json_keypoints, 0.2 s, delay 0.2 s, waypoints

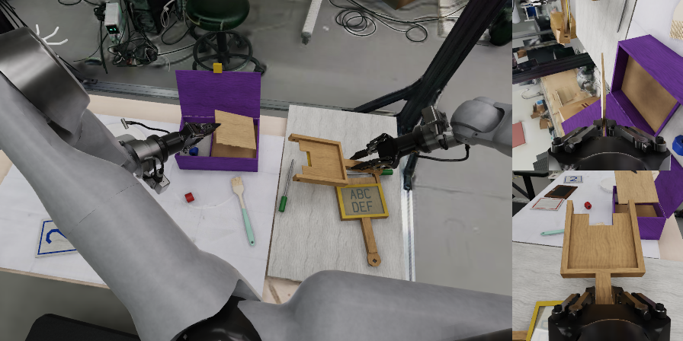R 466 -10 95, -15 77 -62, 98 19 0, 22. L 497 348 153, 72 -59 -37, -11 43 -90, 4. Camera 6 173 872, 46 7 -88, 15 -99 0
{"right": {"points": [484.0, -102.4, 169.1, 445.4, -13.8, 94.9, 486.5, -5.8, 94.9]}, "left": {"points": [410.5, 418.0, 196.9, 496.0, 352.7, 142.4, 498.6, 342.6, 163.7]}}

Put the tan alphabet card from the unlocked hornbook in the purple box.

{"right": {"points": [483.9, -102.5, 168.9, 455.7, -11.8, 94.8, 475.5, -8.0, 94.8]}, "left": {"points": [428.9, 432.6, 169.0, 514.7, 364.5, 119.0, 516.5, 356.5, 137.2]}}
